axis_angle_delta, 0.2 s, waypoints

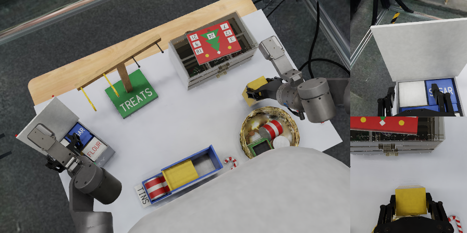R 321 -324 118, 50 1 -87, 4 -100 1, 52. L 399 229 120, 64 32 -70, 44 -90 -1, 67. Camera 123 31 1012, 24 -12 -96, -44 -90 0

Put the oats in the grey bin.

right position: 0.5 3.8 0.3; rotation: 0.16 -0.03 0.99 3.0; gripper: 1.0
left position: -0.2 0.0 0.7; rotation: 0.39 0.66 -0.64 0.1; gripper: 6.8
